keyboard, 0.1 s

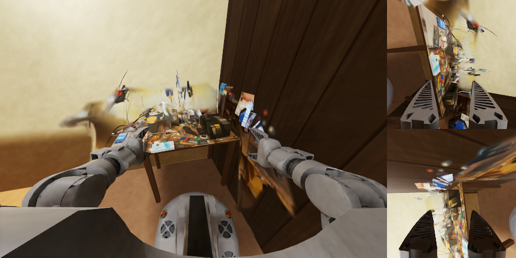R 276 316 423, 0 35 94, -1 94 -35, 119. L -220 313 425, 1 34 94, 1 -94 34, 119. Base. Camera 573, 0 50 87, 100 0 0

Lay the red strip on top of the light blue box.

B 5 2 -0.5
